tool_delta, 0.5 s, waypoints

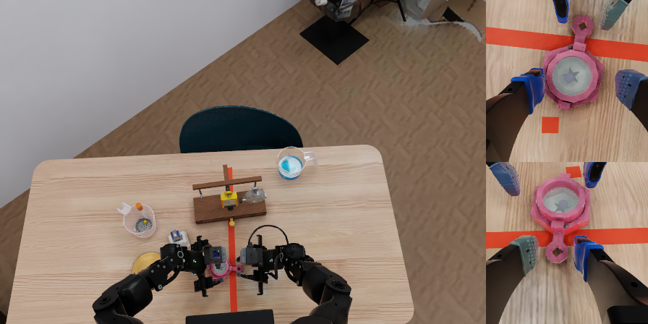R -21 1265 277, -79 61 0, 0 0 100, 34. L -86 1252 273, 56 82 8, 14 0 -99, 65. Camera 1299, -1 90 44, 100 1 0

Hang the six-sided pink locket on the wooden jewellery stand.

R481466443500499500501 L502498492499480504501
